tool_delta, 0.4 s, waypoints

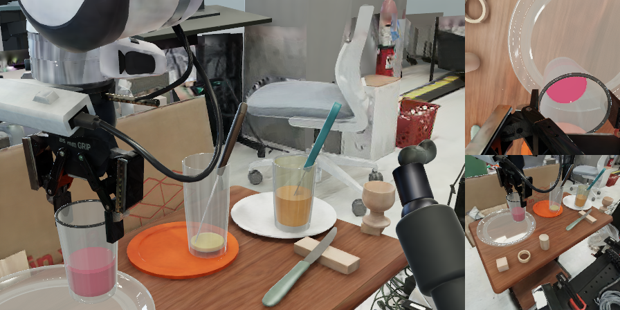R -157 313 621, 0 100 0, -88 0 48, 68. Camera 434, 0 35 94, 100 0 0

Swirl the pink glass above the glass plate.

R521539504500499500485
